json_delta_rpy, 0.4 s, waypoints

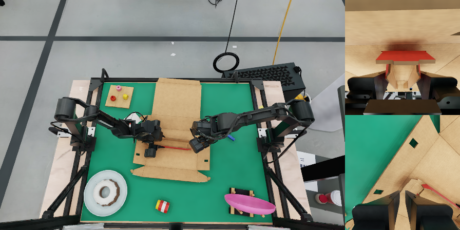R -17 -132 71, -5 21 -98, -52 83 20, 7. L 2 67 15, -6 -71 -71, 100 -10 1, 45. Camera -284 9 1012, 40 1 -91, 1 -100 -1

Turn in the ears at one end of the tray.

{"right": {"position": {"x": -1.4, "y": -14.2, "z": -4.0}, "rotation": {"roll": 2.8, "pitch": 3.5, "yaw": -16.7}, "grip": 0.07}, "left": {"position": {"x": -0.2, "y": 1.4, "z": -2.0}, "rotation": {"roll": 0.3, "pitch": 0.0, "yaw": -0.2}, "grip": 0.50}}
